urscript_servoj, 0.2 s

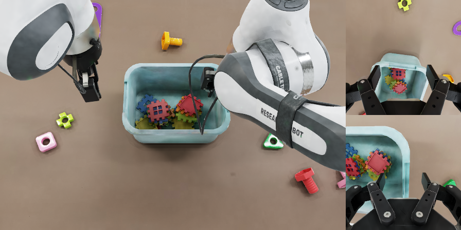R joints 15 8 12 -115 5 126 22, 514 -109 118, -1 12 -99, 6 -99 -12, 72. L joints -10 -5 -18 -116 -2 111 -127, 481 181 216, 1 0 -100, 98 21 1, 79. Camera 150 0 856, 38 2 -93, 6 -100 1
servoj([0.2628, 0.1430, 0.2174, -2.0108, 0.0920, 2.2044, 0.3875]) # right
rq_move(46) # right
servoj([-0.1819, -0.0932, -0.3188, -2.0171, -0.0274, 1.9334, -2.2099]) # left
rq_move(24) # left

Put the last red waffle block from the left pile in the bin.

servoj([0.2425, 0.0544, 0.2124, -1.9979, 0.0924, 2.0932, 0.3708]) # right
rq_move(23) # right
servoj([-0.1613, -0.1961, -0.2753, -2.0921, -0.0580, 1.8994, -2.1158]) # left
rq_move(23) # left
